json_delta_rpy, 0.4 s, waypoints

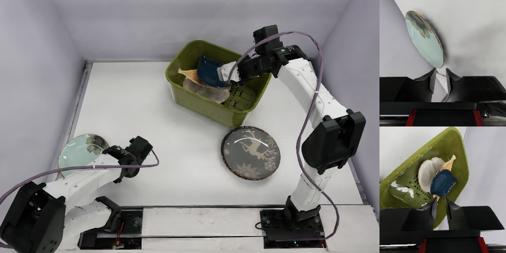R 463 -109 233, 34 66 -67, 72 29 64, 24. L 165 345 59, 37 57 -73, -41 -61 -68, 28. Camera -108 43 854, 49 0 -87, -1 -100 0

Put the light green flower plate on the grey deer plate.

{"right": {"position": {"x": -19.8, "y": -46.0, "z": -0.5}, "rotation": {"roll": -3.9, "pitch": 5.7, "yaw": -11.9}, "grip": 0.33}, "left": {"position": {"x": 15.7, "y": 13.2, "z": -33.1}, "rotation": {"roll": -0.8, "pitch": 0.5, "yaw": -2.6}}}
